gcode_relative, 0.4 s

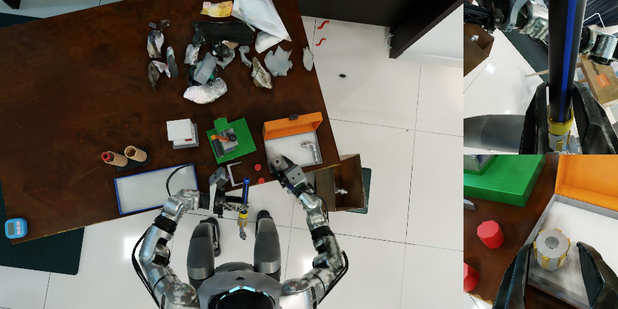R 348 -152 22, 80 49 -35, 52 -86 -1, 40. L 221 -34 114, -14 -99 -8, -54 1 84, 17. Camera 261 5 1189, 10 -1 -99, -5 -100 0

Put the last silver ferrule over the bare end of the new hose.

T1 G91 G1 X0.0 Y0.0 Z0.3 A0.0 B-0.1 C0.1 S40.2
T2 G91 G1 X-0.1 Y-0.3 Z-0.5 A0.0 B0.0 C0.0 S0.0
